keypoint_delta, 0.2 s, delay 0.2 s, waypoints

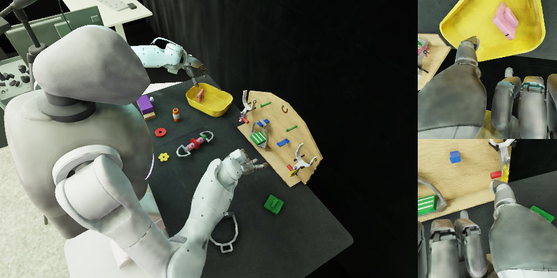R 202 805 540, 92 0 40, 31 -62 -72, 66, tips -58 -58 202, -56 -137 201, -27 -79 96, -7 -82 91, 12 -87 82. L -55 792 1044, 17 98 -9, 42 1 91, 72, tips -60 54 197, -60 140 197, -26 79 97, -7 82 92, 11 86 82. Camera 926, 0 78 63, 100 0 0

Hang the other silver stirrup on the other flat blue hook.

R511515464499499503489468517t500500500i500501500 L500500500502501504498501495t500500500i501499500m500500500
